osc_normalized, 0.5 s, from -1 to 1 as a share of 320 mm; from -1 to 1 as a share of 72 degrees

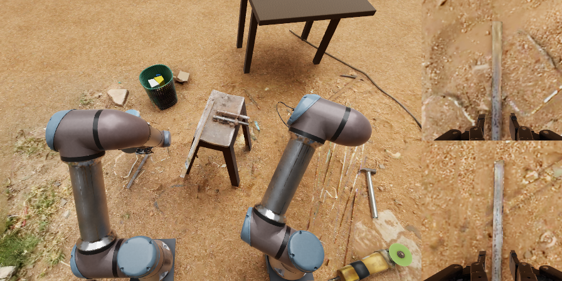R 660 -487 -361, 2 -3 -100, 5 -100 3, 33. L 572 404 -352, -4 7 -100, -36 -93 -5, 34. Camera -83 31 806, 52 -1 -85, -3 -100 -1

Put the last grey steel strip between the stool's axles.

[0.005, -0.009, -0.137, 0.000, 0.000, 0.000, 0.23, -0.004, 0.008, -0.139, -0.007, 0.006, -0.007, 0.23]
